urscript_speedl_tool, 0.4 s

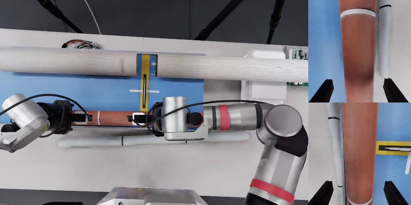R 39 889 -77, -15 98 -8, 2 9 100, 78. L -298 893 -69, 16 98 -9, -2 -8 -100, 78. Camera 1095, 2 100 -2, 100 -2 0

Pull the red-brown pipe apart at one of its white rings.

speedl(in_tool([0.002, 0.000, 0.028, 0.00, 0.00, 0.00]), a=5) # right
rq_move(24) # right
speedl(in_tool([0.000, 0.000, 0.025, 0.00, 0.00, 0.00]), a=5) # left
rq_move(24) # left
